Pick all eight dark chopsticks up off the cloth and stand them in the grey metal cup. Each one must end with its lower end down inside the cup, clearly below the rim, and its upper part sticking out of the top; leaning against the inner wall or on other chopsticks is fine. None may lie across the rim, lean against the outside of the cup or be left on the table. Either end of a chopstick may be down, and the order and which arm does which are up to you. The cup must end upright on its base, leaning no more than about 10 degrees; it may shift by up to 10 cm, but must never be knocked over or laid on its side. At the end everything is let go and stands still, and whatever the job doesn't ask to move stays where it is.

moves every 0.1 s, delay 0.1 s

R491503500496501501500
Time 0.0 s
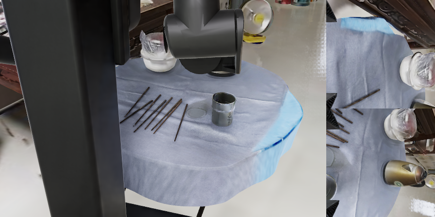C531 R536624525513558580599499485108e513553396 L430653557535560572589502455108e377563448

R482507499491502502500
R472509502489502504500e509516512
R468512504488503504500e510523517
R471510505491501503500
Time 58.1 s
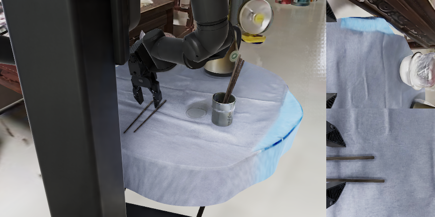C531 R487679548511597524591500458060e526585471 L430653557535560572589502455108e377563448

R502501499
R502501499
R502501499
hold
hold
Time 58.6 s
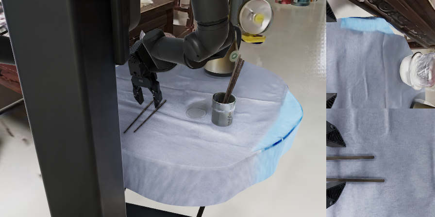C531 R487679548511597524591500458060e526585471 L430653557535560572589502455108e377563448

hold
R501504500
R501506500
R501507501
R500506502
R500504502e505498508
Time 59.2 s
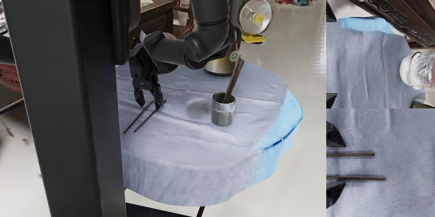C531 R488682548511597523591500458060e526585472 L430653557535560572589502455108e377563448

R499501501e506498507
R501500502
hold
hold
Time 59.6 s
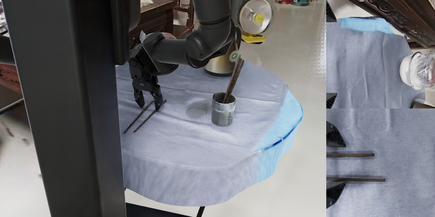C531 R488683548511597523591500458060e528584474 L430653557535560572589502455108e377563448

hold
hold
R500498501500500500460
R500497500500500500460
R499497500500500500460
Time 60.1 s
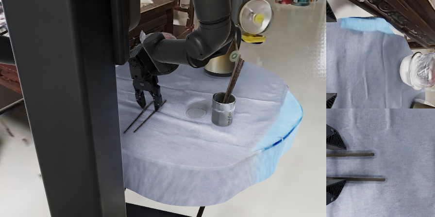C531 R488683548511597523591500458042e528584474 L430653557535560572589502455108e377563448

R500499500500500500467
R500500500500500500478
R501500499500500500491
R503487499503501498491
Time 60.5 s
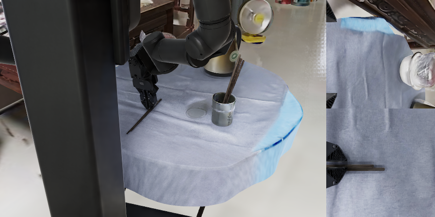C531 R488682549511597524591500458010e528584473 L430653557535560572589502455108e377563448

R505473499505501497491
R510459499510501495491e520499480
R517450499513502493491e524498476
R522449497514502492491
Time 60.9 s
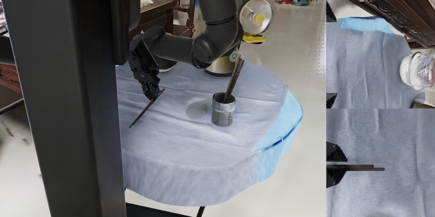C531 R492669549518593533590498456010e533584468 L430653557535560572589502455108e377563448

R524451497514502493491
R529455496513502493491
R532456496513502493491
R536458496513502492491e518492469
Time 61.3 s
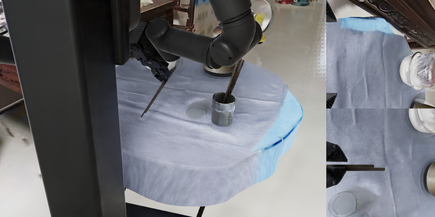C531 R504649549530581550588498452010e543582458 L430653557535560572589502455108e377563448

R538460496512502492491e516490467
R542463494512503493491
R544463495513502493491
R546466494513502492491
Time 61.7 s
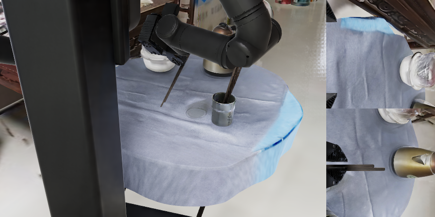C531 R520633548540566563586497449010e551577447 L430653557535560572589502455108e377563448

R547468494514502492491e517481468
R541475494512502493491e510484469
R536482490509503494491
R533483493509502494491
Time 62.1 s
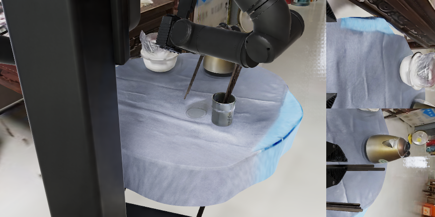C531 R537620546548549573584498446010e559570437 L430653557535560572589502455108e377563448

R521490496505501496491
R523493495506501496491e501493486
R527489494509502495491e500492483
R530492490508503494491
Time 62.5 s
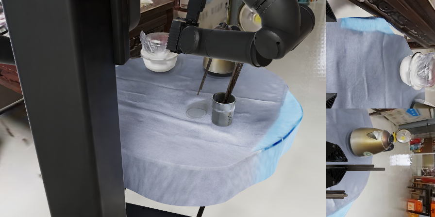C531 R547614545552537577583499444010e562566432 L430653557535560572589502455108e377563448

R521495494505501496491
R517497495505501496491
R516496496506501496491
R514499495504501497491
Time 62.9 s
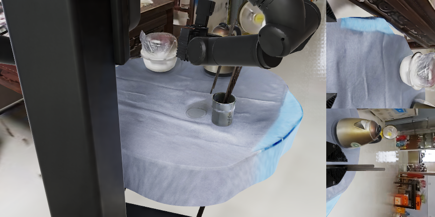C531 R555612543555527579582500443010e563563429 L430653557535560572589502455108e377563448

R511499496503501497491
R509499497503501497491
R508499497503500498491
R508499497503500499491
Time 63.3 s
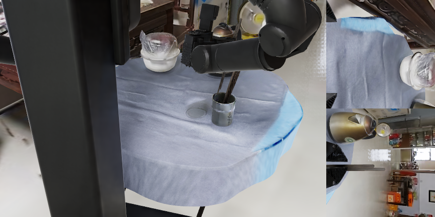C531 R559611541557521579581499441010e562563428 L430653557535560572589502455108e377563448

R508499497502501498491e496501495
R508498498502501498491e495501496
R504499499
R502500499
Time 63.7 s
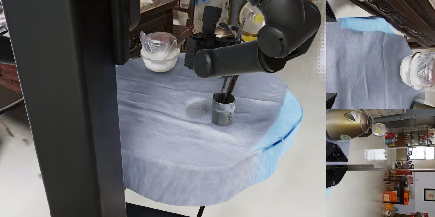C531 R562611541558516580581500441010e561563427 L430653557535560572589502455108e377563448

hold
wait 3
R500513500
R499526499
R498534497
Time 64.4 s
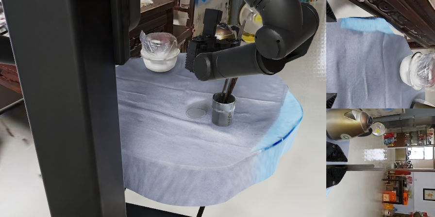C531 R562614540558516580581500441010e559565427 L430653557535560572589502455108e377563448

R497533496
R497529497
R498517498
R498513499
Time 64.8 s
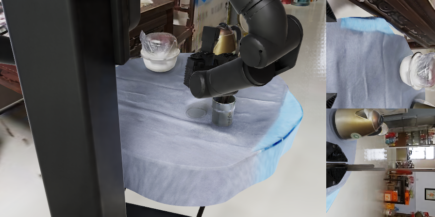C531 R562626539559516579581500441010e553570428 L430653557535560572589502455108e377563448

R498513499
R497514499
R498511499
R498509500
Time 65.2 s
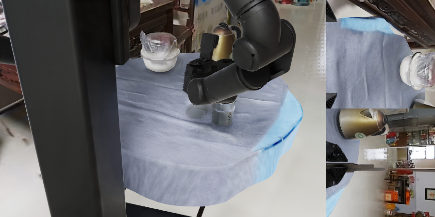C531 R561630538559516579581500441010e550572429 L430653557535560572589502455108e377563448

R499508500e491505500
R499508500e491504500
R501508498
R500508498
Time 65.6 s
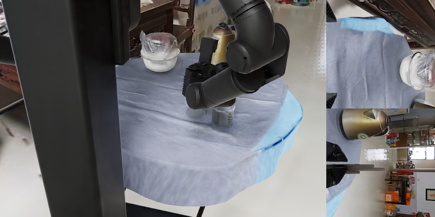C531 R561634538558516580581500441010e547574429 L430653557535560572589502455108e377563448

R500504500
hold
hold
hold
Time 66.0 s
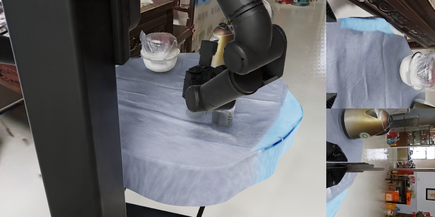C531 R561635538558516579581500441010e546575430 L430653557535560572589502455108e377563448

hold
hold
hold
hold
hold
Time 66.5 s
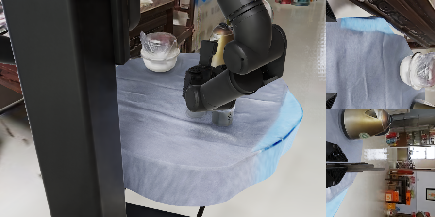C531 R561635538558516580581500441010e546575430 L430653557535560572589502455108e377563448

R499500500500500500530
R499500499500500500530
R493496491498500501525
R487493483496500503510
